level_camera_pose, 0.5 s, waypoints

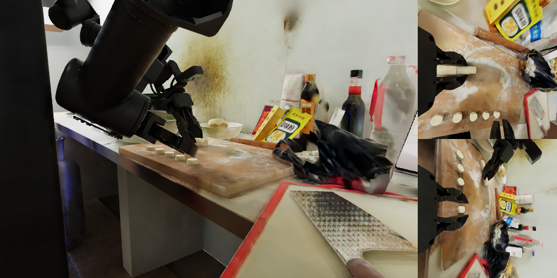R -51 148 681, 64 51 58, 64 6 -76, 34. L -45 169 919, 41 86 -29, -58 0 -82, 23. Camera 208, 0 18 98, 100 0 0
R487537420564551558564506424034 L489542480541586471442500418023

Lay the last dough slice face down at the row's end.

R498533434535588532512530405035 L489542480541586471442500418021
